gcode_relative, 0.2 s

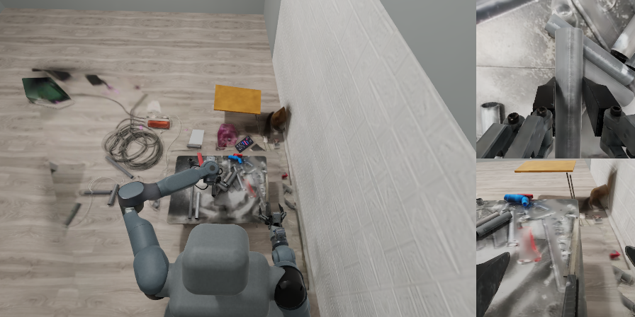R 409 -211 119, 94 14 -32, 15 -99 -1, 101. L 554 98 58, 24 2 -97, 7 -100 0, 23. Camera -81 -47 1403, 51 1 -86, 3 -100 1

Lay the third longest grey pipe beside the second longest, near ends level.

T2 G91 G1 X-45.2 Y21.7 Z-1.5 A0.3 B-3.0 C0.1 S12.1
